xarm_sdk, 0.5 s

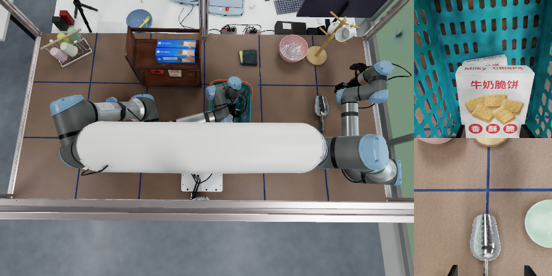R 445 -833 237, 2 13 -99, 0 -99 -13, 87. L 313 -154 105, -37 6 -93, -16 -99 0, 75. Camera -152 -17 1611, 22 -1 -98, 0 -100 1
right.set_servo_cartesian([444.6, -832.9, 237.3, -172.7, -1.4, 0.1])
right.set_gripper_position(846)
left.set_servo_cartesian([313.5, -154.1, 104.7, -179.8, 22.3, -8.9])
left.set_gripper_position(723)

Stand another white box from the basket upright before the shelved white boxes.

left.set_servo_cartesian([338.9, -99.4, 288.3, -179.6, 20.9, -8.8])
left.set_gripper_position(720)
